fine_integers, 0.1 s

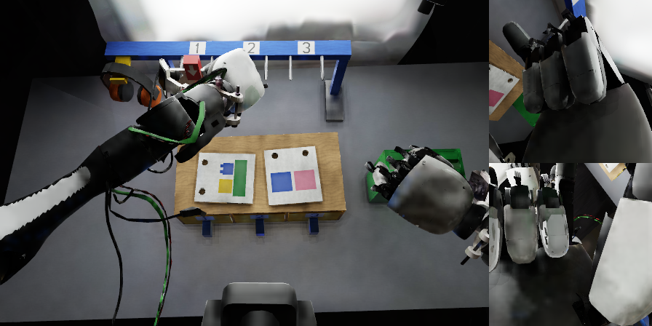R 343 -214 241, 25 34 -90, -45 -79 -42, 47, tips 39 111 70, 42 38 76, 26 76 4, 40 74 -8, 53 73 -26. L 499 90 231, -9 8 -99, 72 -69 -12, 37, tips 36 -105 72, 36 -43 74, 20 -73 12, 33 -72 -2, 47 -71 -16. Camera 145 -4 862, 35 6 -93, -1 -100 -7
34302,-21391,24062,-26299,7064,-2193,4717,3854,11117,7037,4245,3832,7627,2608,7582,422,3967,7360,-823,5305,7319,-2593,49908,9002,23100,-27878,-11928,778,3679,3586,-10547,7168,3581,-4273,7367,1992,-7272,1189,3324,-7170,-210,4727,-7119,-1551

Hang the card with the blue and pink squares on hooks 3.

34301,-21387,24067,-26285,7090,-2187,5300,3859,11072,7032,4248,3878,7617,2608,7582,422,3966,7360,-823,5302,7318,-2596,47973,8198,22228,-27604,-9954,-563,2739,3586,-10544,7168,3584,-4320,7353,1992,-7272,1189,3324,-7170,-210,4727,-7119,-1551
